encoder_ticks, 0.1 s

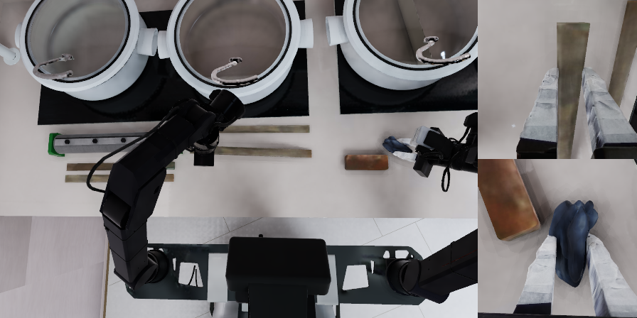R joints -19 108 -47 16 48 -82, 307 -311 25, 30 65 -70, 91 -41 1, 27. L joints -34 119 -95 66 13 -125, 296 175 66, 0 20 -98, 100 0 0, 21. Camera 149 -2 851, 15 11 -98, 2 -99 -11
1826,3277,1508,2234,2592,1113,27,1660,3398,972,2800,2192,630,21

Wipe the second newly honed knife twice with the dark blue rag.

1833,3278,1511,2233,2589,1115,0,1639,3412,919,2850,2210,612,0
